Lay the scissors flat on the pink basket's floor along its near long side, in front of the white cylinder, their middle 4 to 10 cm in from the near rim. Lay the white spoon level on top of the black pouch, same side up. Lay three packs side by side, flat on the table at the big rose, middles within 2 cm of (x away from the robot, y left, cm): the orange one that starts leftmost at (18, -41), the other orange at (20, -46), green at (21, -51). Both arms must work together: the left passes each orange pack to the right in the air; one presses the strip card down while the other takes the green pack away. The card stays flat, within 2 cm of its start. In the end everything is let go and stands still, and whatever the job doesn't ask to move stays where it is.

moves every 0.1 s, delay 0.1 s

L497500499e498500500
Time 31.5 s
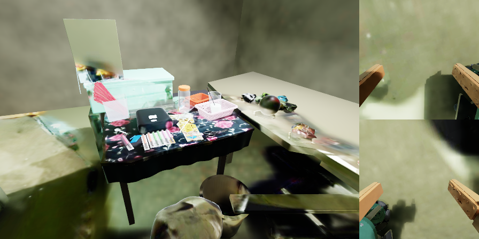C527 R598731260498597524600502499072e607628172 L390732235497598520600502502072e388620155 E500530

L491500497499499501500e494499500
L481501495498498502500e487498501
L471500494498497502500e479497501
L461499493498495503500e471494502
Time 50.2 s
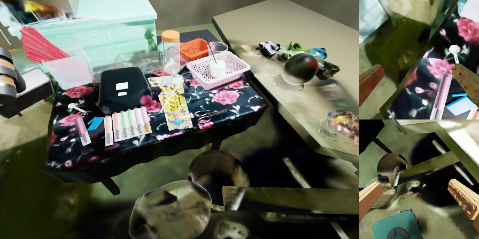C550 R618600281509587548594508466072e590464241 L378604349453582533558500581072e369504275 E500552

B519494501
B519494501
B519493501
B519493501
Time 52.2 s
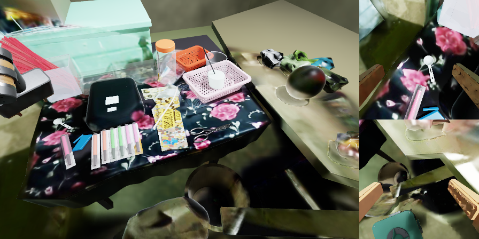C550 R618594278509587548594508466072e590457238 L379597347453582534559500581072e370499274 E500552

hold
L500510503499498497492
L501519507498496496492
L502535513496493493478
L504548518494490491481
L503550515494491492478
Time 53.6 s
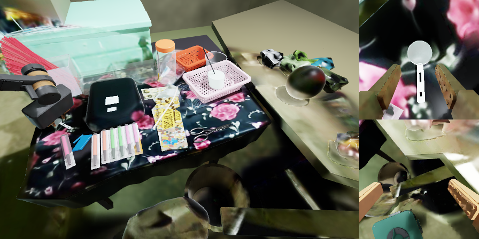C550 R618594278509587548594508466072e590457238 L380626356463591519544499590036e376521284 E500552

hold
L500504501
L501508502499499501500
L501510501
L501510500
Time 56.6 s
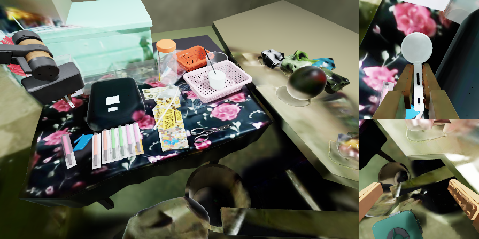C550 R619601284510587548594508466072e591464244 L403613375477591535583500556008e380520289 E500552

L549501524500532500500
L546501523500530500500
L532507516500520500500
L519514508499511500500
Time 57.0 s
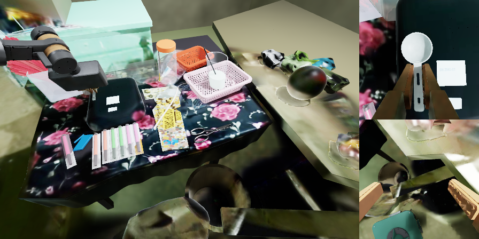C550 R619601284510587548594508466072e591464244 L419612384492590542598500520008e385525292 E500552

L509518503499505500500
L503520501
L500515500
L500509499
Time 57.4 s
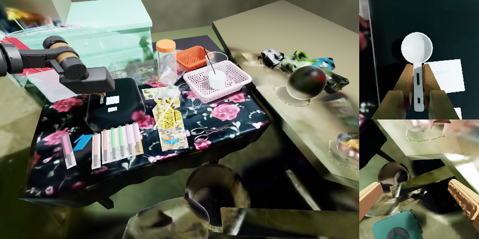C550 R619601284510587548594508466072e591464244 L423619385495591542599500513008e387530293 E500552

L500504499
hold
hold
hold
L500501500500500500520
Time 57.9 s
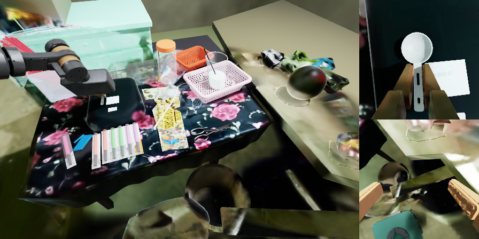C550 R619601284510587548594508466072e591464244 L423620385495591542599500514008e387531293 E500552

L500501500500500500520
L500501500500500500513
hold
hold
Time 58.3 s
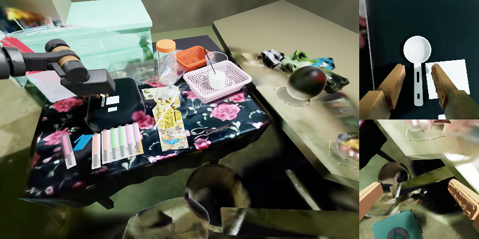C550 R619601284510587548594508466072e591464244 L423620385495591542599500513027e387531293 E500552

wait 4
L500488500
L500476500
L514474493502503500500
L529478485504505499500
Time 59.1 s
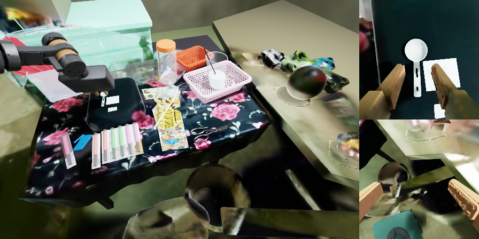C550 R619601284510587548594508466072e591464244 L425614384495590543599500512027e387527292 E500552

L545487475506507499500
L557494468508509500500
L561498464508510500500
L561497465508510500500
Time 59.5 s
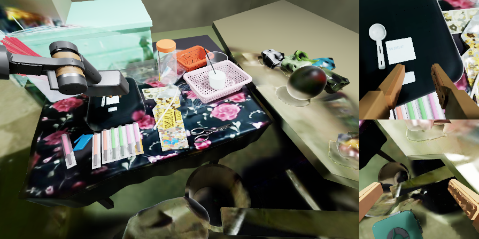C550 R619601284510587548594508466072e591464244 L444611373501586551600497503027e390519291 E500552

L561498465508510500500
L562499464508510500500
L562499464508510500500
L562499464508511500500
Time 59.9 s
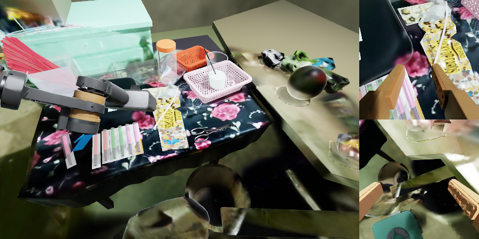C550 R619601284510587548594508466072e591464244 L473610357510578562599498487027e403514290 E500552

L557499467507510500500
L551500470507508500500
L537500478505506500500
L525501484503504500500
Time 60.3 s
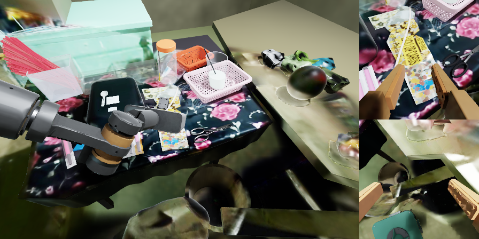C550 R619601284510587548594508466072e591464244 L495609344518572567597500474027e415515289 E500552

L511500493
L503501498
hold
hold
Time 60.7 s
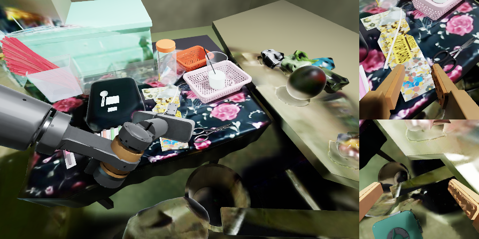C550 R619601284510587548594508466072e590464244 L497609343519571568596500473027e418516288 E500552

B502497506
B502496511
B502494517
B502494519
B502493520
B502493521
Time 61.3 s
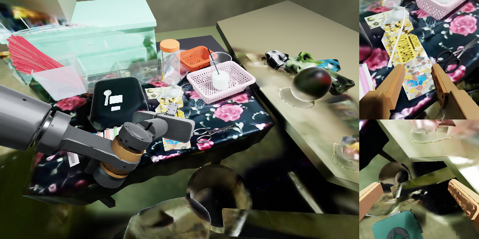C550 R618601285509587548594508466072e590464244 L496609343518571568596500474027e418516288 E500552

B502492521
B502492521
B502492521
B502493521
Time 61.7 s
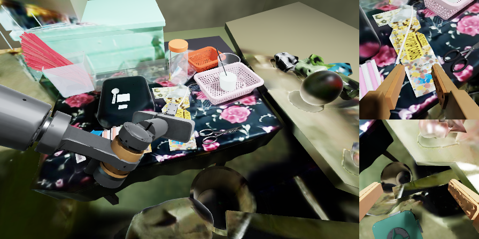C550 R619599280509587548594508466072e591463239 L497607338518571568597500474027e419514282 E500552

B501493521
B501493521
B501493521
B502492521
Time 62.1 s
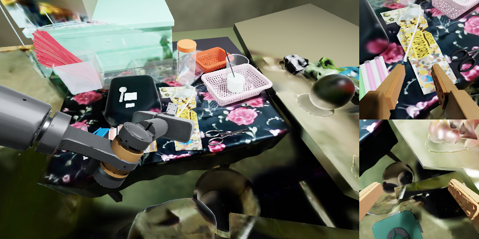C550 R619599280509587548594508467072e591463240 L496607337518571568597500474027e419514282 E500552

B502492521
B502492521
B502492521
B502493521
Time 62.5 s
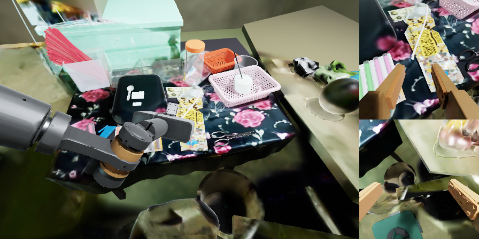C549 R617598281509587548594508467072e590462240 L495606338518571568597500475027e417513282 E500552

B502493521
B502493521
B502492521
B502492521
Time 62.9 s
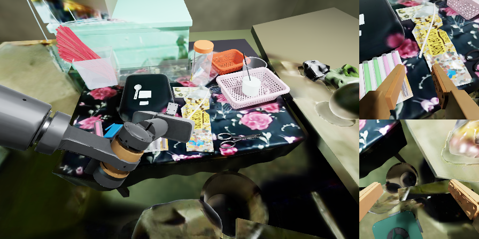C550 R619601280509587548594508467072e592465240 L497609337518571569597500475027e419516281 E500552

B501492521
B501492521
B501492521
B502492521
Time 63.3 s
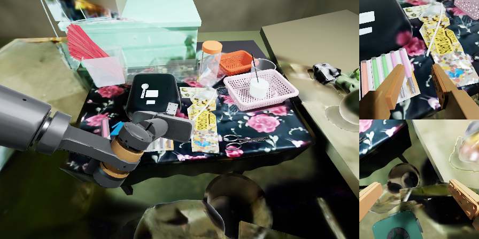C550 R620601280509587548594508467072e592465239 L497609337518571568597500474027e420516282 E500552

B502492521
B502493522
B502493521
B502493521
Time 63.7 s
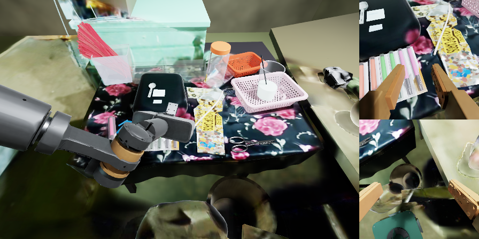C550 R619597279509587548594508467072e591461239 L497605337518571568597500474027e419512281 E500552

B501492521
B501492521
B501492521
B502492521
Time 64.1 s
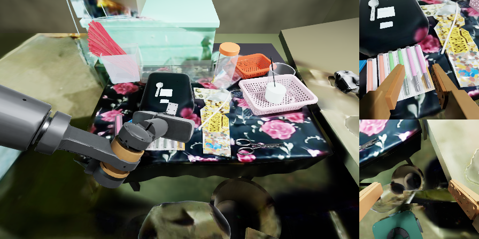C550 R620601280509587548594508466072e592465240 L498609338518571568596500474027e420516284 E500552

B502492521
B502492521
B501492521
B501492521
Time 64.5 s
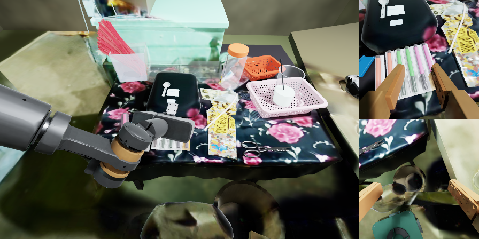C550 R620601280509587548594508466072e592465240 L498609338518571568596500474027e420516284 E500552

B501492521
B501492521
B502492521
B502492522
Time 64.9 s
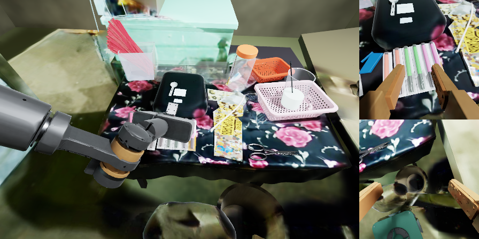C550 R618600279509587548594508466072e590464239 L496608337518571568596500474027e418515282 E500552

B502492522
B501492521
B501493521
B501493521
